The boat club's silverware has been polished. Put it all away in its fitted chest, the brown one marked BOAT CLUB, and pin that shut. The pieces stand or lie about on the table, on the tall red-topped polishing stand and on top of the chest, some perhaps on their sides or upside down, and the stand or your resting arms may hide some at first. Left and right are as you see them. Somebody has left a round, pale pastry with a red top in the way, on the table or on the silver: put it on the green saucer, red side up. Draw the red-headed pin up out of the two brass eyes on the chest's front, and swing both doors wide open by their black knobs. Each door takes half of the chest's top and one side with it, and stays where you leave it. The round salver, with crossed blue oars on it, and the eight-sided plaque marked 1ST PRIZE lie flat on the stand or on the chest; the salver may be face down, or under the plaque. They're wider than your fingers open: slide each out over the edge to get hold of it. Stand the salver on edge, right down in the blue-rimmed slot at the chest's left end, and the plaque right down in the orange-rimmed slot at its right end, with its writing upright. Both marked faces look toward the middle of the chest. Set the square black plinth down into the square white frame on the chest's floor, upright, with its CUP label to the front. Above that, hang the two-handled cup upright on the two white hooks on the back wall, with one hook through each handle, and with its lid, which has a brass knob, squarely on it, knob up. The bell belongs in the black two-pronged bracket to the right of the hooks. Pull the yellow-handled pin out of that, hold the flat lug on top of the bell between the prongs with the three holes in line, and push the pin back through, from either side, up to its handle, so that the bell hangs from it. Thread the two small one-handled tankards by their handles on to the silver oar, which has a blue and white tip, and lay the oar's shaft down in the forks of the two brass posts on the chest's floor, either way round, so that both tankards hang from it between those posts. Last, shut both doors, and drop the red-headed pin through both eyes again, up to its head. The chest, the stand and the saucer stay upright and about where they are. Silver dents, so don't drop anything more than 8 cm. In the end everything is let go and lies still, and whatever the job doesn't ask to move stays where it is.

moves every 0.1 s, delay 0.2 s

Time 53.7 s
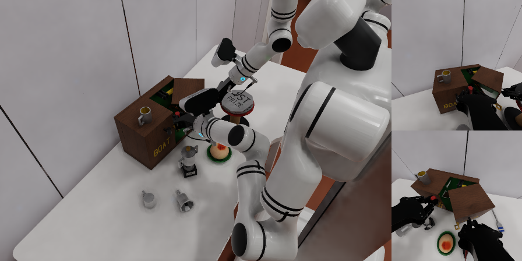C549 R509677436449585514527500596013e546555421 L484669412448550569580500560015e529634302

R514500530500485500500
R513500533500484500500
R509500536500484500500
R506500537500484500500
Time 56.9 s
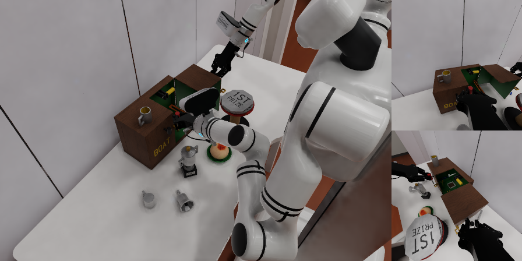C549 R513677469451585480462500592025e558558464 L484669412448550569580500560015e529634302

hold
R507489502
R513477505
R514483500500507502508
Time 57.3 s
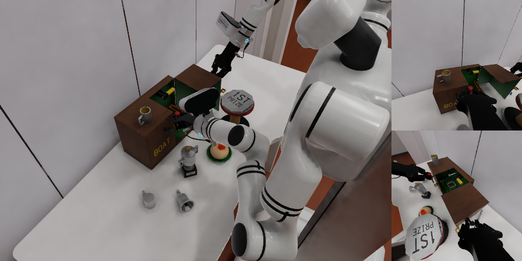C549 R515676468452585479461501592025e559556464 L484669412448550569580500560015e529634302

R514494492500515503508
R518500489500519502496
R516499492500520502493
R515500491499520502495
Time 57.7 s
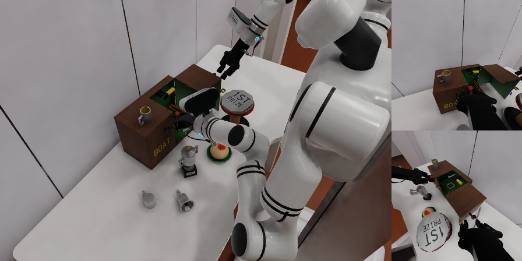C549 R521672466447584488476498597029e562551465 L484669412448550569580500560015e529634302

R512500490499519502500
R509501489500518501500
R505502489500517502500
R501502489500517502500
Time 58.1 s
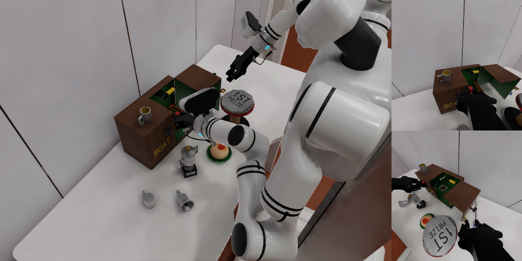C549 R527672462443582503504499600025e558553462 L484669412448550569580500560015e529634302

R499503490500517501500
R494503491500516501500
R493503493501513501500
R494502494501510501500
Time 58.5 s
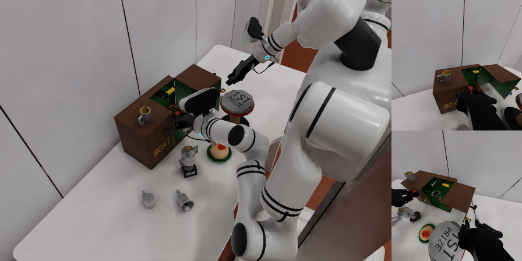C549 R526672458443581517529500596025e551558453 L484669412448550569580500560015e529634302

R497501497500505501500
R496500498500504501500
R495501498500507501500
R494501496500507501500
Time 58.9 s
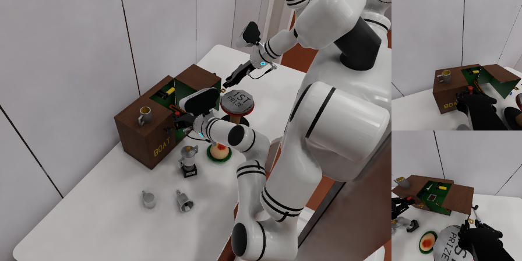C549 R524673457444580524539500592025e547560446 L484669412448550569580500560015e529634302

R495502496500507500500
R496501496500506500500
R498500498500503500500
hold
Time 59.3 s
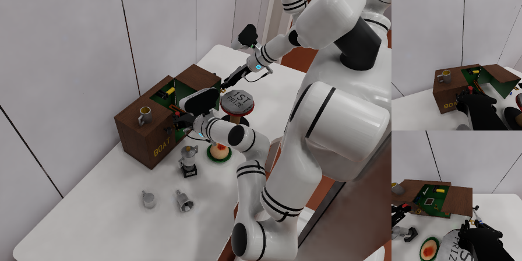C549 R522673455446579529548500587025e546560441 L484669412448550569580500560015e529634302

hold
hold
L500502502
L500503505
L500503505
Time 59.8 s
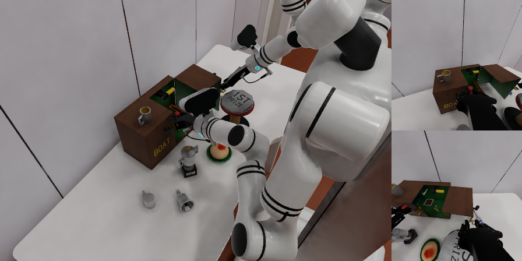C549 R522673455447579530549500587025e546559440 L484669412448550569580500560015e529634302

L500503504
L500504501
L500504501
L500506500
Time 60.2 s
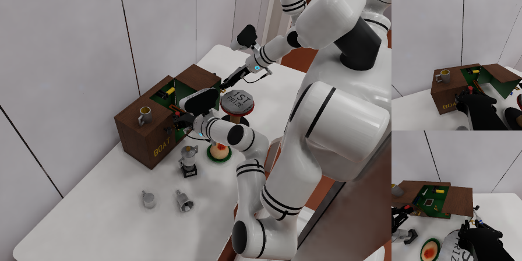C549 R522673455447579530549500587025e546559440 L484670414448550569580501560015e529634303

L500507500
L501507500
L501505500
L500506500
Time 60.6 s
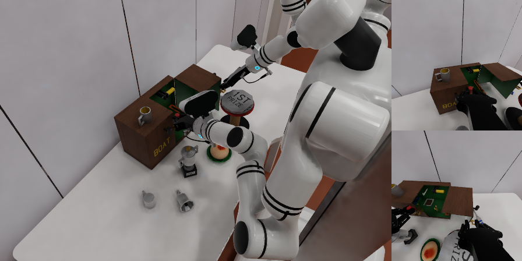C549 R522673455447579530549500587025e546559440 L484673414448550569580501560015e530634303

L500507500
L500506499
L501505500
L500507500
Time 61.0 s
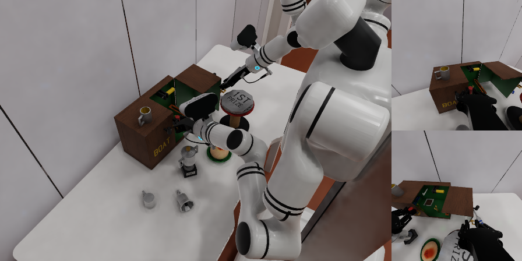C549 R522673455447579530549500587025e546559440 L484675414448550569580500560015e531635303

L501506500e497499499
L501506500e496499499
L499506500
L499505500
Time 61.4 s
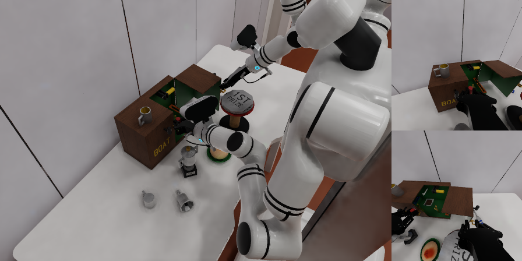C549 R522673455447579530549500587025e546559440 L484677414448550569580500560015e531635303

L500502500
hold
hold
hold
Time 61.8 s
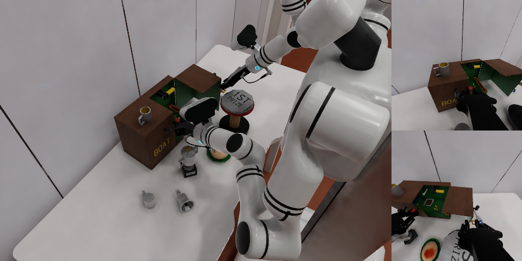C549 R522673455447579530549500587025e546560441 L483678414448550569580501560015e531635303

R499502504500498501500 L500501500501500500514
R498503508501496501500 L500501500501500500514
R493512511 L508493489500500500510
R486521509 L515485479
R494516516499494499500 L505487472496495497508
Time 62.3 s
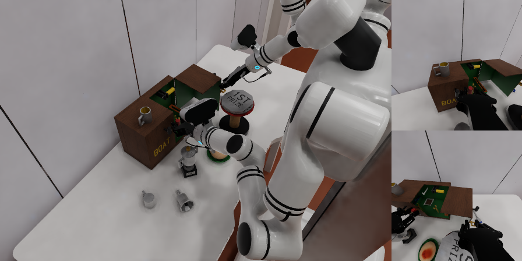C549 R519675458445578529546500589025e547561444 L485677413449549570581500559028e532634302

R504506523499489499500 L493491470493491495508
R502500531500487500500 L490494481493491494496
R497500531501484500500 L489499488493491494492e483504521
R495500532501484500500 L490499495493491494495e482505529
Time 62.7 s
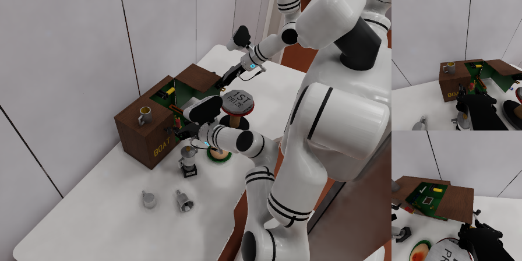C549 R517679465441579519532501595025e551563454 L485673402445558560574500567032e531633301

R494499530500485500500 L488498497493491494500
R493499529501486500500 L495498501497495496500
R493499526501488500500 L501499503
R496500518501492499500
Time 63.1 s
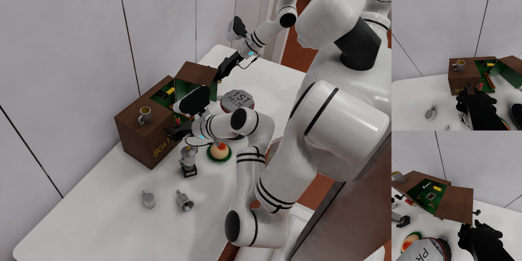C549 R513679475438579505509501600025e560561467 L481672400444567549566500575027e526635309

R503496509502496499500 Le492496498
R508493501 Le491496498
R508492500 L497499499
R504492499e506493503
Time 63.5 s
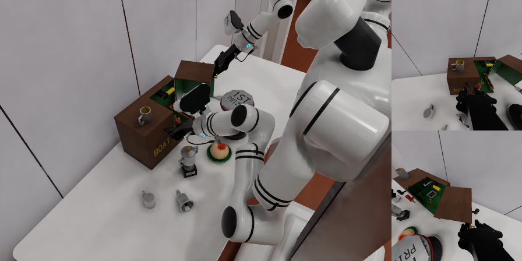C549 R513678479439579501501500600025e565559471 L482672400444567549566500575027e525635310

R504494499
R504494500
R505494500
R504494499
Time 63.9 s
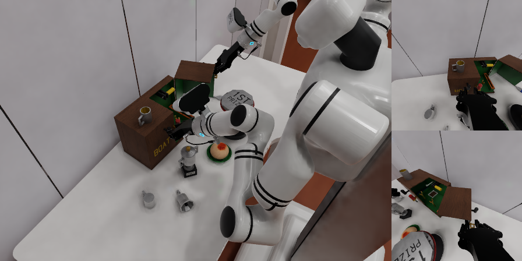C549 R515675478439579501501500600025e566557472 L481672400444567549566500575027e524634310

R502497499 Le494497498
Le494497498
hold
hold
